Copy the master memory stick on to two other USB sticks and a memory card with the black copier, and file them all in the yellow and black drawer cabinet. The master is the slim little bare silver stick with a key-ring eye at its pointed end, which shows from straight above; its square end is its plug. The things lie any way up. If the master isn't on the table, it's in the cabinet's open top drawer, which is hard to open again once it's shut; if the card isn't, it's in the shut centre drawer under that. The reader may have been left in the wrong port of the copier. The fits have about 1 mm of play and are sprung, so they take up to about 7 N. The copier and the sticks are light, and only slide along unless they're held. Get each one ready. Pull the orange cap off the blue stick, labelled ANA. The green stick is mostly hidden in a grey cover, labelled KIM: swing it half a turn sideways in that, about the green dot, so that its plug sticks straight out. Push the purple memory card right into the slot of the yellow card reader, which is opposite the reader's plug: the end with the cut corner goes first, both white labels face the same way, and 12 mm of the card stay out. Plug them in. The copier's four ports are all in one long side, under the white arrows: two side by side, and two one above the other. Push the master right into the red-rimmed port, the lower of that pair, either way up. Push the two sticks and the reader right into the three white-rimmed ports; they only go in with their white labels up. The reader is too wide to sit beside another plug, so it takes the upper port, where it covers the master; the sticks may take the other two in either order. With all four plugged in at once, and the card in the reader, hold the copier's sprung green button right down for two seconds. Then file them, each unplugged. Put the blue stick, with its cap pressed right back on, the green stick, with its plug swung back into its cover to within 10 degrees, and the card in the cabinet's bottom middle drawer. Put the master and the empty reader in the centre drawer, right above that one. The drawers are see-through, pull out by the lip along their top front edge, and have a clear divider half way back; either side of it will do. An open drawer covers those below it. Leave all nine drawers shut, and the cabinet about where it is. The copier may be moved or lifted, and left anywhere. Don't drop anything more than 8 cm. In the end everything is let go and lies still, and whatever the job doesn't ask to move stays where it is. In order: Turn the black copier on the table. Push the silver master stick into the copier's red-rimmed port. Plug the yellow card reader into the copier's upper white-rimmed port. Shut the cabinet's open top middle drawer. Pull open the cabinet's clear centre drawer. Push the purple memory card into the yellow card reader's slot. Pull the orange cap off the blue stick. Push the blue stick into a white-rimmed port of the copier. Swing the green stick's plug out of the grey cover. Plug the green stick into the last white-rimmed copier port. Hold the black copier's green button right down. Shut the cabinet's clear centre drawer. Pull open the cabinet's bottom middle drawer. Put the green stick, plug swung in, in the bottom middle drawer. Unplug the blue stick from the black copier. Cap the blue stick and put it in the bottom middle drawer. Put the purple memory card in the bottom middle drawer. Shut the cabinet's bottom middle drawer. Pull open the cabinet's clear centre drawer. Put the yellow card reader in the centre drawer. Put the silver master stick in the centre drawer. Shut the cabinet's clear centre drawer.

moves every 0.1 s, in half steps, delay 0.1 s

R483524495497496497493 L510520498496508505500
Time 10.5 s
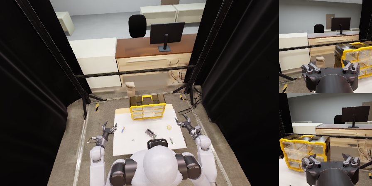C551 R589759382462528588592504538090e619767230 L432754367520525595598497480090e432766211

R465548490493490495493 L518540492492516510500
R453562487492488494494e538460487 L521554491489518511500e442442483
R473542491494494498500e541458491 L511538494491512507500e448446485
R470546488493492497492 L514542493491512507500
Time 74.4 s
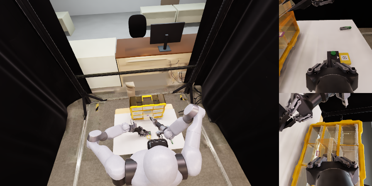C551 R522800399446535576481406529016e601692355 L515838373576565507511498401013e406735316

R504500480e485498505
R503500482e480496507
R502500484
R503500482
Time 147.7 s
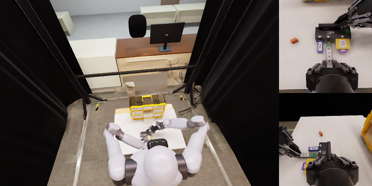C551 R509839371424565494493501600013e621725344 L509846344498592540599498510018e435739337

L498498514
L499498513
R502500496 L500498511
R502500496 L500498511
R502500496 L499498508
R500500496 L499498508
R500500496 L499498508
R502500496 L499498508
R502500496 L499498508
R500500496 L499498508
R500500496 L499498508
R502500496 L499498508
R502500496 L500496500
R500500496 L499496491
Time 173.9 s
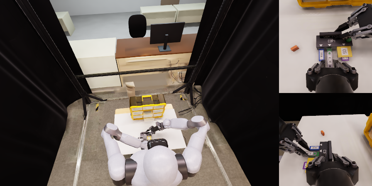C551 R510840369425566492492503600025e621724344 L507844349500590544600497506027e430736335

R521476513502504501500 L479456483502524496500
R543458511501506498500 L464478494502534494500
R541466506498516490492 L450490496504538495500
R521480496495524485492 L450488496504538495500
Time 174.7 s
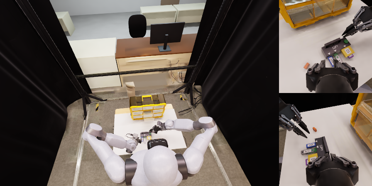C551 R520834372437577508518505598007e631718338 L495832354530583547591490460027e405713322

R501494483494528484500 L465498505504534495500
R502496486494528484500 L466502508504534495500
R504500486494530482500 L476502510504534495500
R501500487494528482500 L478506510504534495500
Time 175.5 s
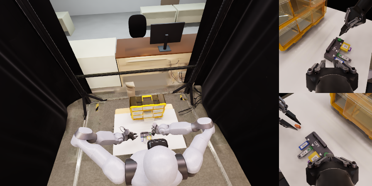C551 R524835368466591523559502581000e628722339 L489830362559574532556490418027e396702312

L516514518507534494500
L521516517507536494500
L520518515504532495500
Re488476514 L516516513504526495500e522524526
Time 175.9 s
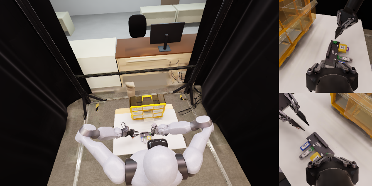C551 R523835368466591523560502580000e626718342 L494831367571568518530495405027e401704319

Re484470517 L515514506502522496500e516524518
R503500503 L509512499499512497500
L509508499501510498500
L511510494499512497500
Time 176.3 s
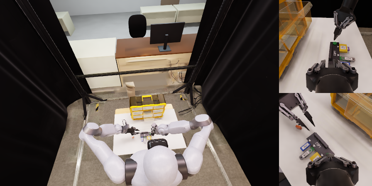C551 R523835368466591523560502580000e624716343 L495831370574567512519497402027e404707322

Re486478512 L513510499499514497500
Re486474514 L513510501501514498500
L513510501502514496500
L509510493499508497500
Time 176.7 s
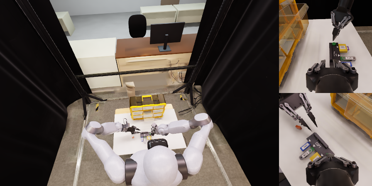C551 R523835368466591523560502580000e623714344 L498832372576565505508499400027e407709325

L504510491
L504508486
L504508486
L504508486
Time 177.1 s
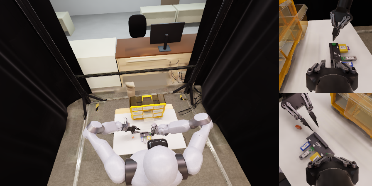C551 R523835368466591523560502580000e623713344 L498832372576565505507499400027e408710326

L505504489
L503502493
L502502494
L500502496
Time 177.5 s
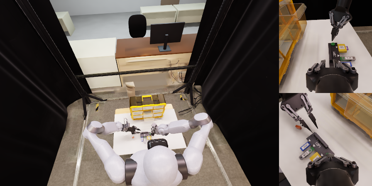C551 R523835368466591523560502580000e623713345 L498833371576565504507498400027e408710326

hold
hold
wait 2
R499508497
R500514496500498500500
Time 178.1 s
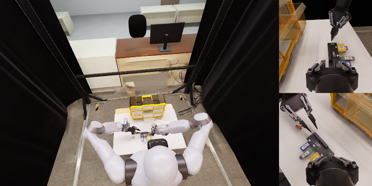C551 R523835368466591523560502580000e622713345 L498833371576565504507498400027e408710326

R501518492
R500518494
R500514494
R502510496
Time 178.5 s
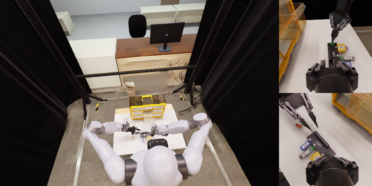C551 R523838367466591522559503581000e621715345 L498833371576565504507498400027e408710326

R501508498e491496507
R500510500e491496507
R502508501
R504508502
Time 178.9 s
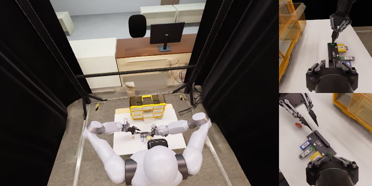C551 R522839367466591523559502581000e620715346 L498833371576565504507498400027e408710326

R503510499
R503508497
R503506497
R503504497
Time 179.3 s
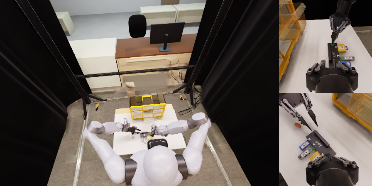C551 R522840367466591523559502581000e620715346 L498833371576565504507498400027e408710326

R503504497
R503504497
R503504497
R503504497
R503502497
R502502496
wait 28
R503472499503496497500
R502442501508494497500
R495440511517488496500
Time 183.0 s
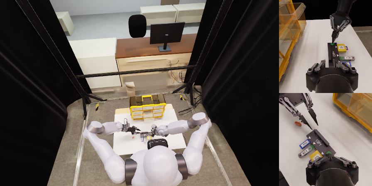C551 R524838367467591523558500581000e621714346 L498833371576565504507498400027e408710326

R491454516526484496500
R494468515529480493500
R491470511529478493500
R492470514531480493500
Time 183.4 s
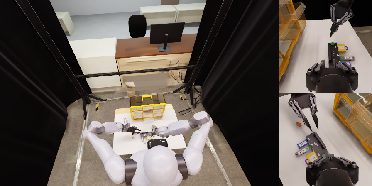C551 R524830370469588536548482586000e621709346 L498833371576565504507498400027e408710326

R492470514531480493500
R491472511529478493500
R492472514530478491500
R495472513530480491500
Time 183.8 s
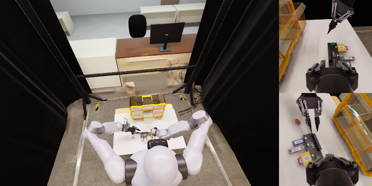C551 R524826374468580550533460585000e619708347 L498833371576565504507498400027e408710326

R495472513529480493500
R494472515529480493500e475482513
R494472515530480491500e470480516
R492472514532478491500
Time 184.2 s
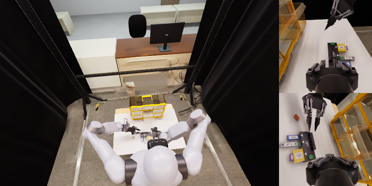C551 R524821377465571562518441578000e615706350 L498833371576565504507498400027e408710326

R495474513529478493500
R496474514529480493500
R498472516532480491500
R498474516530480491500e463484517
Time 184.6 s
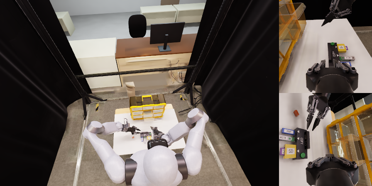C551 R524816380459558570503424565000e611705352 L498833371576565504507498400027e408710326

R498476516530482491500e457482519
R494472519532480491500
R497476518530480491500
R500476522530482491500
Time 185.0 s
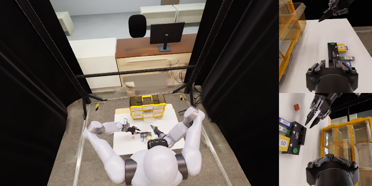C551 R524811383453545575490412546000e604703355 L498833371576565504507498400027e408710326

R498474525527482492500e467486512
R496484526518488494500e468482510
R493488527509494499500
R493490523
